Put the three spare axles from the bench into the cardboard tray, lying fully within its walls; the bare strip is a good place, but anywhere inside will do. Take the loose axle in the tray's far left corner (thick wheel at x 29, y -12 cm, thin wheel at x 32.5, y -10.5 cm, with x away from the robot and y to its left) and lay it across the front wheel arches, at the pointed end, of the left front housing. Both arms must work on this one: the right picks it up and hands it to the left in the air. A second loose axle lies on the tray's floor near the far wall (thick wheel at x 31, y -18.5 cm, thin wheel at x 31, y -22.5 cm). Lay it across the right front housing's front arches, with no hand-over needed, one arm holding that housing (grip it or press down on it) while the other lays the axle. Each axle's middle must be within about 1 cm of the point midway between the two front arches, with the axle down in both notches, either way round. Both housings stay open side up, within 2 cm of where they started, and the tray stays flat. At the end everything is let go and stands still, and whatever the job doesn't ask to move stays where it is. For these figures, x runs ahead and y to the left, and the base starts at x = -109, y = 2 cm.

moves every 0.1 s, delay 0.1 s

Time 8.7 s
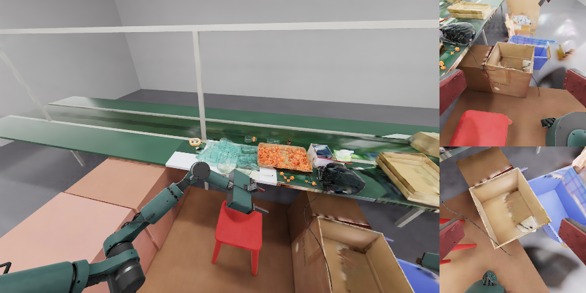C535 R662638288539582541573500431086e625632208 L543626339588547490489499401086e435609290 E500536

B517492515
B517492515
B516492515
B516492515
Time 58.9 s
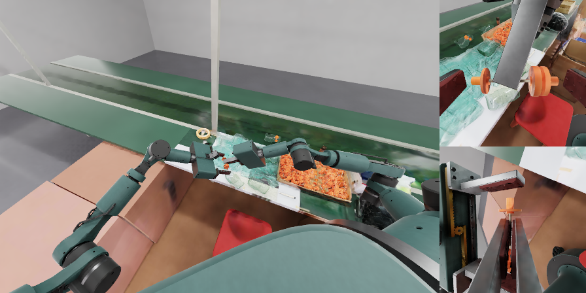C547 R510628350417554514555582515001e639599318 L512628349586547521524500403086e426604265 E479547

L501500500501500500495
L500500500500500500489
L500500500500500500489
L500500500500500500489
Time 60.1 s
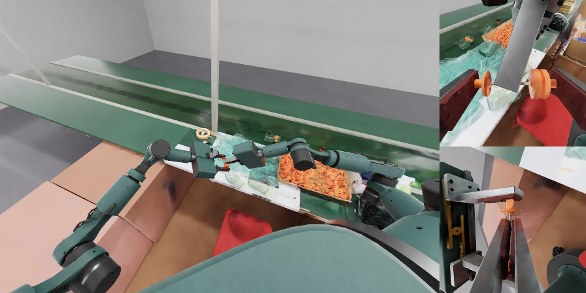C547 R510628350417554514555582515000e639599318 L512628349586547521524501403061e426604265 E479547

L500500500500500500495
L500500500500500500505
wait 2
R500500500500500500514
R500500499500500500513
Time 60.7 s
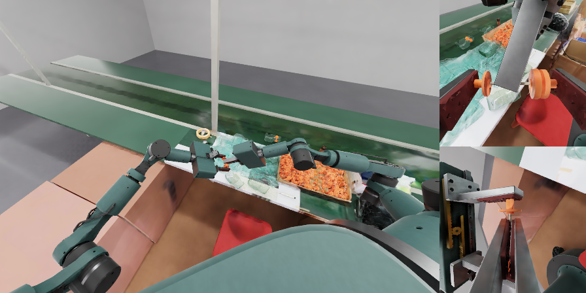C547 R510628350417554514555582515008e639599318 L512628349586547521524501403061e426604265 E479547

hold
hold
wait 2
R505497500
R510494499
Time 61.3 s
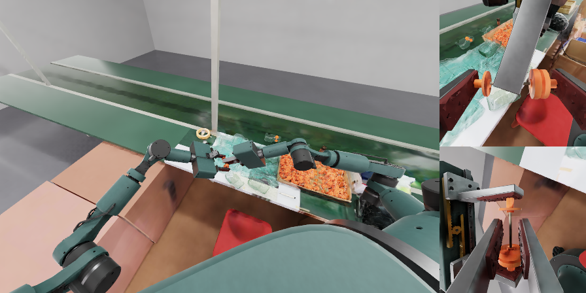C547 R510627350417554514555582515013e640598318 L512628349586547522524501403061e426604265 E479547

R512493498
R512493498
R510494499
R505497500
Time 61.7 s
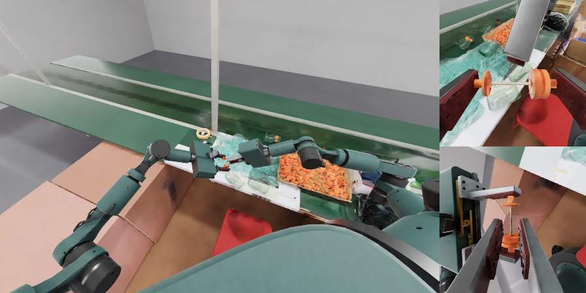C547 R515624349417554514555582515013e644596317 L512628349586547521524501403061e426604265 E479547

hold
hold
hold
R501502504500501499500e499500501
R505507516499504497500e497501502
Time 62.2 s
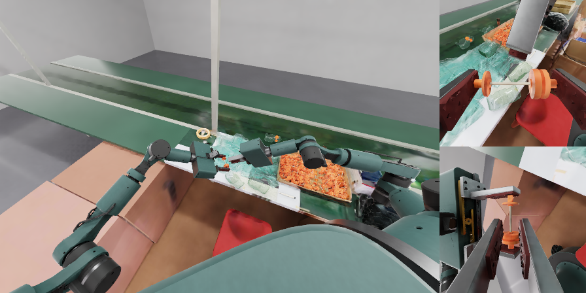C547 R516624350417554514556582515013e644596316 L512628349586547521524501403061e426604265 E479547

R511514531497509495500e495503503
R518520545496514493500e494504504
R526525557495518492500e492504505
R534528566494522491500e490505506
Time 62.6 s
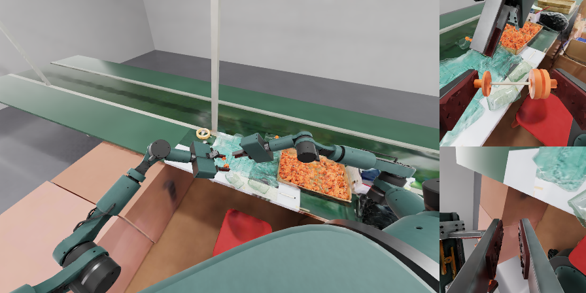C547 R524633369427563526565576497013e642597318 L512628349586547521524501403061e426604265 E479547

R544530570493525489500e487506507
R554532570492528489500e486506508
R563533567491532490500e485505508
R571533561490534489500e484505509
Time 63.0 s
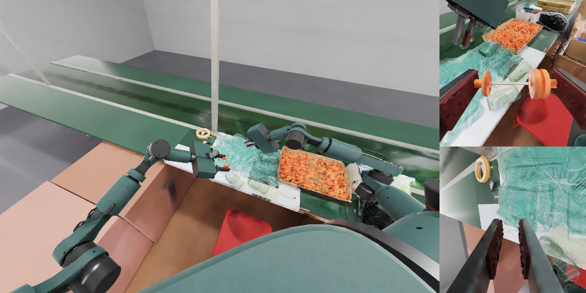C547 R548647400455578544566562458013e636599321 L512628349586547521524501403061e426604265 E479547

R577532551490535489500e482505509
R581531540490537490500e483505508
R583530527489537490500e482505508
R581527513490536490500e482504508
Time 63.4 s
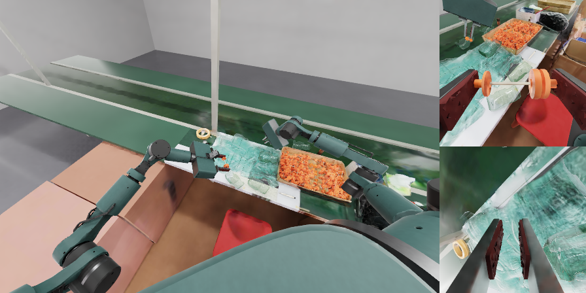C547 R584661418495589544539543418013e629601325 L512628349586547522524501403061e426604265 E479547

R575524501491535491500e484503507
R569521491491533491500e484503507
R561517484491530491500e484502507
R551513480492526491500e485501506
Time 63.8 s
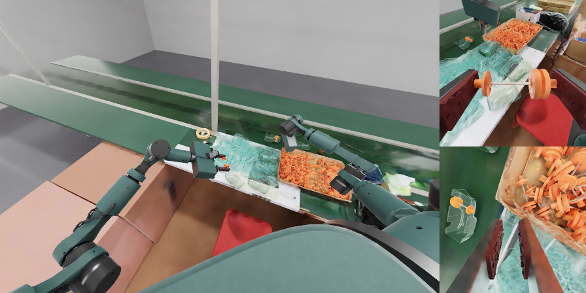C547 R615670415526593526496528404013e622603328 L512628349586547522524501403061e426604265 E479547

R542510479493522492500e487501505
R531507480495518493500e490501504
R521504484496513495500e493500503
R512503491498507497500e496500502
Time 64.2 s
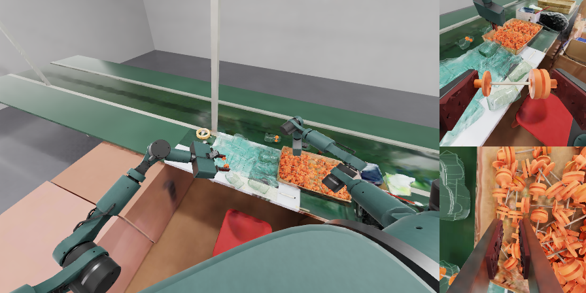C546 R628674405541591508472521406013e616603327 L511628348586547521524501403061e424604264 E479547

R504501497e499500500
hold
hold
hold
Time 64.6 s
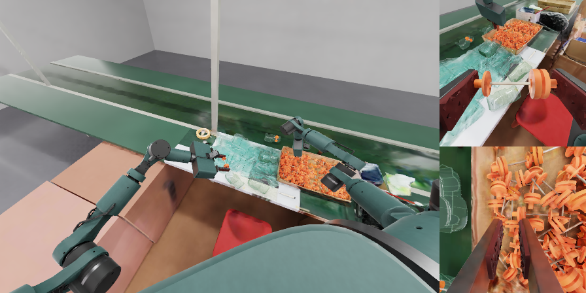C546 R629674404542591507469522407013e615604328 L511628348586547521524501403061e424604264 E479547

hold
R503507501e497500501
R509522502e492502502
R514531501e488503502
R512524500e489502502
R505510500e494500502
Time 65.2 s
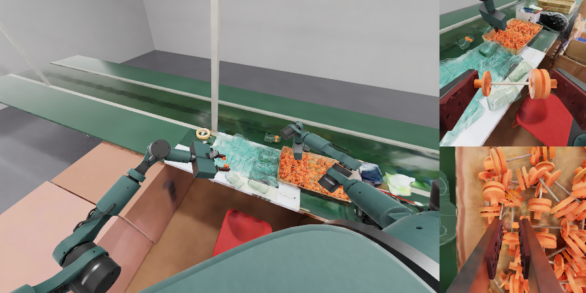C546 R635684404543590507469522407013e613604328 L511628348586547521524501403061e424604264 E479547

hold
hold
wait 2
R501502502499501501500
R500505503
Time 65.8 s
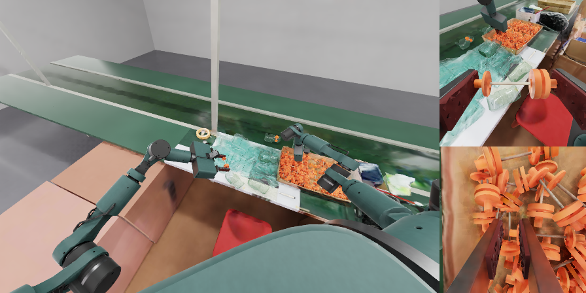C546 R635685404542591506469521407013e611604328 L511628348586547521524501403061e424604264 E479547

R501506503
R502507502
R503506500
R502506500
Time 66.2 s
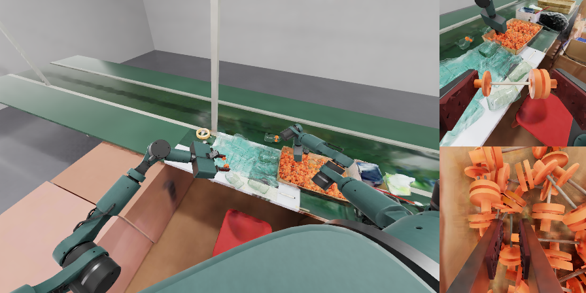C546 R636688405542591506468520407013e607604330 L511628348586547521524501403061e424604264 E479547

R501504500
R500502501
R500501500500500500495
R500500500500500500495
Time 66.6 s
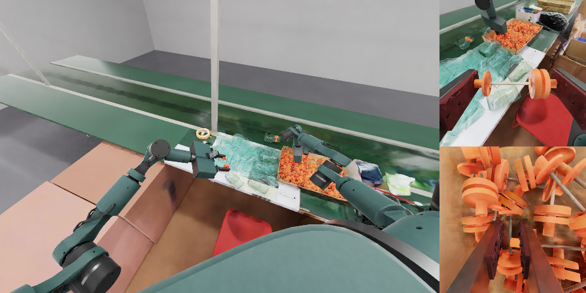C546 R636689406542591506469521407009e606603331 L511628348586547521524501403061e424604264 E479547

R501500500500500500495
R500500500500500500495
hold
hold
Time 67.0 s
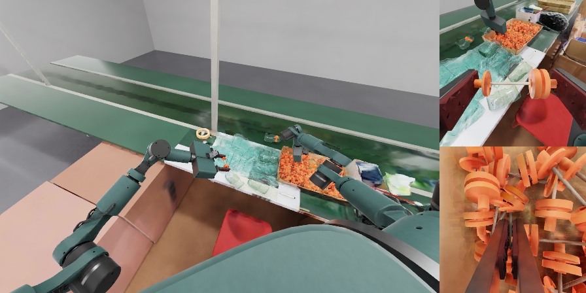C546 R636689406541591506469521407002e606603331 L511628348586547521524501403061e424604264 E479547

hold
R500500500500500500505
R499494500
R499488500
R499486500
R499486500
R499487499
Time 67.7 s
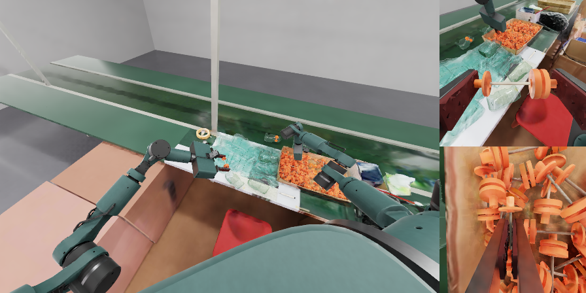C546 R634683406541591506469520407002e610603330 L511628348586547521524501403061e424604264 E479547

R499489499
R499489500
R499487500
R499487500
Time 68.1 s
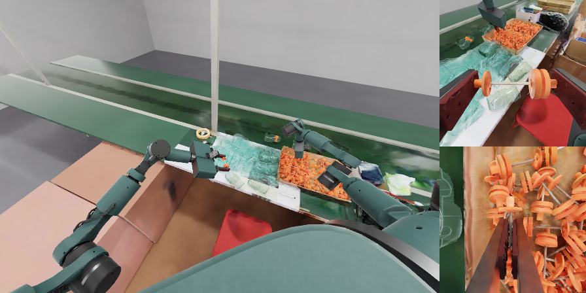C546 R634679406541591506469520407002e613603329 L511628348586547521524501403061e424604264 E479547

R499487500
R498486500
R499489500
R500495500
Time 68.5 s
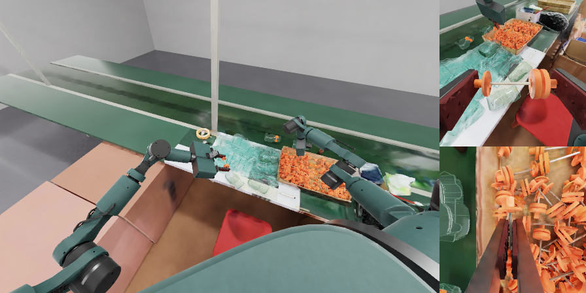C546 R633673405541591506469520407002e616602329 L511628348586547521524501403061e424604264 E479547

hold
hold
hold
R489499507501495501500e499501500
R458495524504482502500e493502501
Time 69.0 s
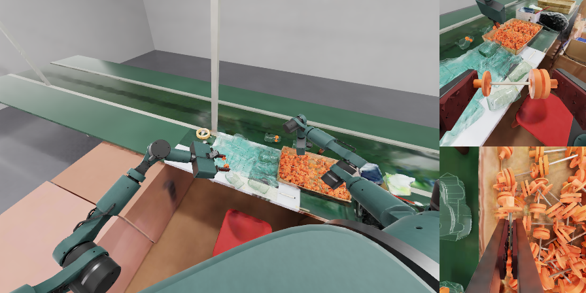C546 R632673406541591507471520407002e615602329 L511628348586547521524501403062e424604264 E479547

R416490539508467504500e485503503
R376483542510455506500e479503504
R347476532512448506500e474502506
R332470512514445506500e472502505
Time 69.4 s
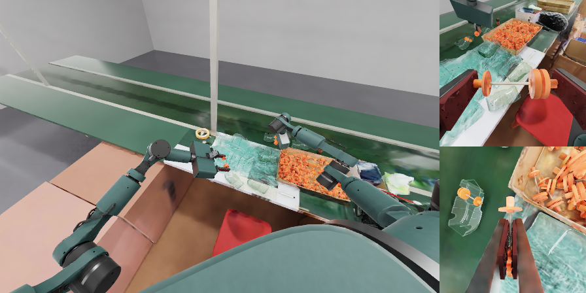C546 R583665423518589541530535411002e608603330 L511628348586547521524501403062e424604264 E479547

R334466487513446506500e473502504
R353467468512453505500e476501503
R387472462510464505500e481501502
R434482472506478503500e489501500
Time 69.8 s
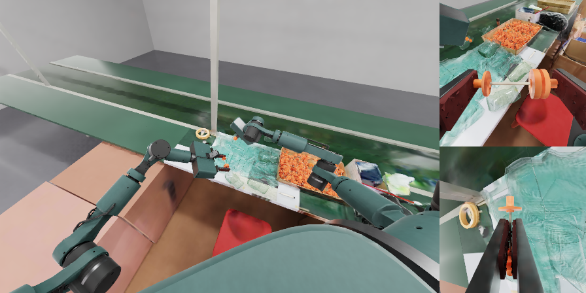C546 R518651413474579555576552460002e598603332 L511628348586547521524501403062e424604264 E479547

R477494489502492501500e496500500
R497500498
hold
hold
